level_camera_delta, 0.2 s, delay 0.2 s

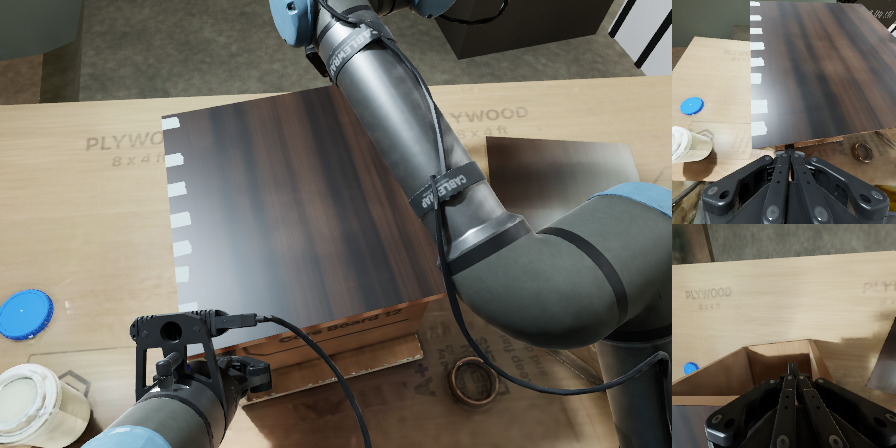R 1 582 622, -15 99 -2, 98 15 12, 0. L -130 580 150, 1 85 53, 99 -7 9, 1. Camera 902, 0 86 51, 100 0 0

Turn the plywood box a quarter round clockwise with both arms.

R500497498501500500499 L502500501501498499499
